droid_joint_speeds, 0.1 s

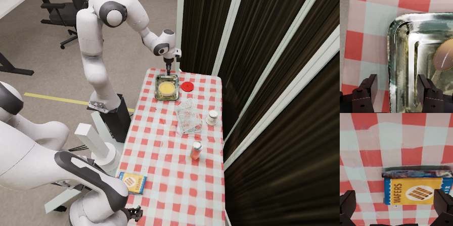R joints -5 -6 -24 -149 25 128 -2, 363 -369 140, 0 42 -91, -100 -1 0, 85. L joints 32 13 9 -140 -4 153 -11, 360 578 61, -1 0 -100, 18 -98 0, 45. Camera 554 -424 1023, -10 54 -83, 98 19 0

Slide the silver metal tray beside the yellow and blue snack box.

[0.00, 0.00, 0.00, 0.00, 0.00, 0.00, 0.00, 0.00, 0.00, -0.03, 0.01, -0.01, 0.01, -0.02, -0.01, 0.47]
